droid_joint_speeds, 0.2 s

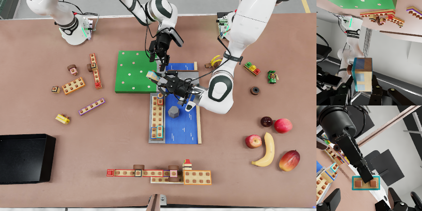R joints 68 35 13 -105 -92 83 83, 372 15 245, 98 -22 -2, -10 -53 85, 84. L joints -31 35 6 -104 -91 88 -50, 436 9 251, -44 -90 -2, 89 -43 -16, 32. Camera 855 34 1047, -33 -1 -94, 0 100 -2

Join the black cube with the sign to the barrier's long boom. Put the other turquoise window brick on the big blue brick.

[0.01, 0.00, 0.00, 0.01, 0.00, 0.00, -0.01, 0.06, 0.00, 0.00, 0.01, 0.00, 0.00, -0.01, 0.00, 1.00]
